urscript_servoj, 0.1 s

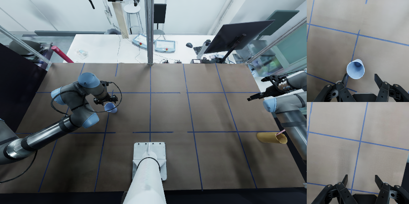R joints 88 -98 99 -89 132 -6, 435 -820 206, -2 -4 -100, 16 -99 3, 88. L joints -42 -110 -114 -76 -116 -69, 429 318 162, -3 13 -99, 23 -96 -13, 88. Camera 191 -23 818, 35 -2 -94, -2 -100 1
servoj([1.5324, -1.7120, 1.7255, -1.5606, 2.3124, -0.1091]) # right
rq_move(0) # right
servoj([-0.7303, -1.9263, -1.9864, -1.3227, -2.0306, -1.1980]) # left
rq_move(0) # left

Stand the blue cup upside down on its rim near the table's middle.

servoj([-0.7112, -1.9375, -1.9945, -1.3149, -2.0202, -1.2284]) # left
